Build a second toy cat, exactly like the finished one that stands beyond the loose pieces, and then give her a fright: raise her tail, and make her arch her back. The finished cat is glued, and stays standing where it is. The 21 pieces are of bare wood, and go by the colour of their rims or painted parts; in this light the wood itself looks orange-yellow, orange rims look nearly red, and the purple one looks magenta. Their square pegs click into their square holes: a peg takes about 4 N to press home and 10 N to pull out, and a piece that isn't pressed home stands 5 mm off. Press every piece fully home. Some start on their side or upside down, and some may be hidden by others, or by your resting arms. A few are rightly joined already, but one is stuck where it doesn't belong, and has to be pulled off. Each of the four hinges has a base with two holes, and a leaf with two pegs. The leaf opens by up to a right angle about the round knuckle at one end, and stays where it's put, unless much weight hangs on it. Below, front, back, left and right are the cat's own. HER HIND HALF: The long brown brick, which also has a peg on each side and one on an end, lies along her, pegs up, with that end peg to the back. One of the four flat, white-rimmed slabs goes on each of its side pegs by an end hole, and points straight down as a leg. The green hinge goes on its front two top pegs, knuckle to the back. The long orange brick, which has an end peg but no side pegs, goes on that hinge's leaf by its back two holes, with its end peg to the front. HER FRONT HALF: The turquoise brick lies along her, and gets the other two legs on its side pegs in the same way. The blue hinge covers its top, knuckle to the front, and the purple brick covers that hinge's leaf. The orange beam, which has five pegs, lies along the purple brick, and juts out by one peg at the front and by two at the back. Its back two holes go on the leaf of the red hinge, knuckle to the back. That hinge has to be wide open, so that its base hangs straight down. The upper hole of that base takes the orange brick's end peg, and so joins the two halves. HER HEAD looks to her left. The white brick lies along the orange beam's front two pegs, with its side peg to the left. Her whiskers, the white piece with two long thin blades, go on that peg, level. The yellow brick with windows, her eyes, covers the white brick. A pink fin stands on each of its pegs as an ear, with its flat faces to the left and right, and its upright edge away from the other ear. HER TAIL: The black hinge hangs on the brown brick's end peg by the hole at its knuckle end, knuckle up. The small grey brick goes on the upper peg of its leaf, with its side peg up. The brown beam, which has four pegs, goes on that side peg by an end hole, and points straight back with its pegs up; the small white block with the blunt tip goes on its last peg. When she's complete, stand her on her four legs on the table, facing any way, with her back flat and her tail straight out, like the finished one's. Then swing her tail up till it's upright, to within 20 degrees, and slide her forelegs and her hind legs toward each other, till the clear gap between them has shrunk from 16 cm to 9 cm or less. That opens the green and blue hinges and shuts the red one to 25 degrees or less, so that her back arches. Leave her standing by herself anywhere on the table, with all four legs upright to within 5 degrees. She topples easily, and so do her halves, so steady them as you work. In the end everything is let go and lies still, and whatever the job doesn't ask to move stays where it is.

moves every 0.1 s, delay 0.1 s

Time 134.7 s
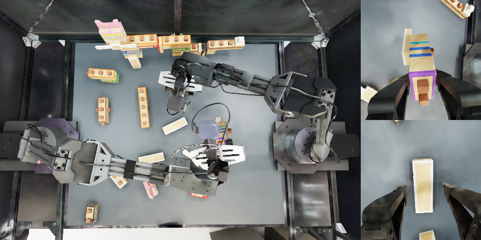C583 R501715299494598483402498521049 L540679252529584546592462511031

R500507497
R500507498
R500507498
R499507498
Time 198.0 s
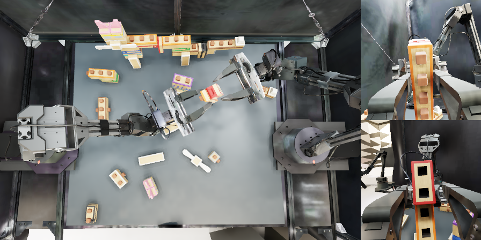C583 R525652288413468463460503591048 L523660280577448537545503411031

R499494498
R499494498
R499495499
R499497499
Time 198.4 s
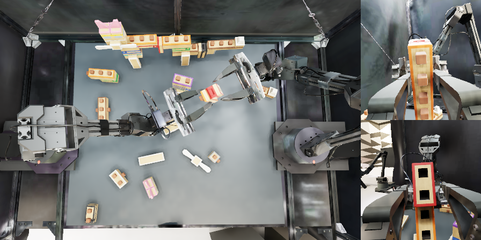C583 R525651288413467462459502591048 L523660280577448537545503411031

hold
hold
hold
hold
R500500500500500501460
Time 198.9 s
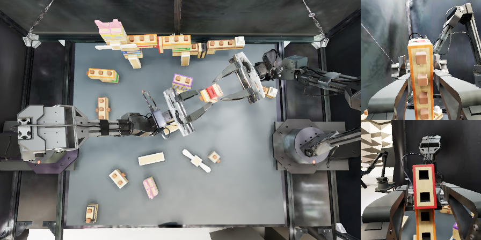C583 R524650288414467462459501591048 L523660280577448537545503411031

R500500500500500501460
R500500500500500500465
R500500501499500500470
R500501501500500500470
